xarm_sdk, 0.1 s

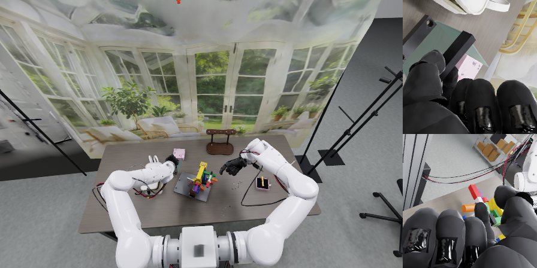R 400 -143 330, -35 92 15, 8 -13 99, 24, tips -16 -135 205, -5 -159 198, -10 -118 108, 4 -116 106, 15 -113 97. L 578 183 120, 8 24 -97, 95 -30 0, 8, tips -5 148 194, 0 150 178, -8 128 111, 4 125 96, 20 119 86. Camera -103 -8 1268, 65 -3 -76, -5 -100 -1
right.set_servo_cartesian([399.6, -142.9, 329.5, 81.3, -1.8, -158.7])
right.set_gripper_position(205)
right.move_thumb(-16.4, -134.7, 204.9)
right.move_index(-5.4, -159.0, 197.8)
right.move_middle(-9.8, -117.6, 108.0)
right.move_ring(4.2, -115.6, 106.4)
right.move_little(15.2, -112.7, 96.6)
left.set_servo_cartesian([578.1, 183.0, 119.6, 180.0, -14.5, 72.5])
left.set_gripper_position(71)
left.move_thumb(-5.1, 148.2, 193.6)
left.move_index(0.1, 150.5, 177.7)
left.move_middle(-7.9, 128.4, 111.3)
left.move_ring(4.3, 124.9, 96.3)
left.move_little(20.3, 118.7, 86.2)

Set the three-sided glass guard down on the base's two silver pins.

right.set_servo_cartesian([399.6, -142.8, 329.5, 81.3, -1.9, -158.7])
right.set_gripper_position(225)
right.move_thumb(-15.6, -135.4, 204.6)
right.move_index(-5.2, -158.5, 197.6)
right.move_middle(-9.7, -117.6, 108.1)
right.move_ring(4.2, -115.5, 106.5)
right.move_little(15.1, -112.8, 96.4)
left.set_servo_cartesian([566.9, 179.1, 125.2, 180.0, -14.5, 63.0])
left.set_gripper_position(0)
left.move_thumb(-5.2, 148.3, 193.6)
left.move_middle(-8.0, 128.5, 111.1)
